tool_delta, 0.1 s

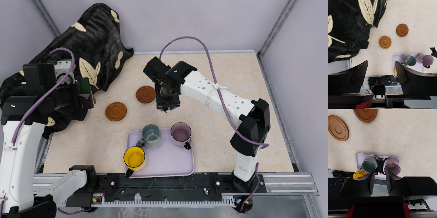R -9 665 382, -13 94 32, 98 9 15, 33. L -313 571 361, 5 71 70, 100 -6 -1, 87. Camera 855, -2 87 49, 100 2 0

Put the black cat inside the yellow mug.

R468476483493493511467 L500500500
